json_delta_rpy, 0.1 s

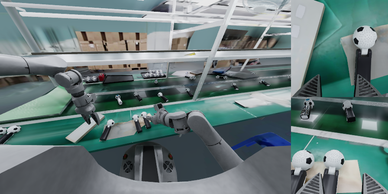R 246 -20 97, 70 32 -63, 42 -91 0, 69. L 154 396 124, 0 0 -100, -9 -100 0, 61. Base. Camera -234 23 600, 84 0 -55, 0 -100 0

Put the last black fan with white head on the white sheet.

{"right": {"position": {"x": 2.1, "y": -21.0, "z": 6.5}, "rotation": {"roll": -0.4, "pitch": -0.1, "yaw": -0.1}, "grip": 0.58}, "left": {"grip": 0.52}}
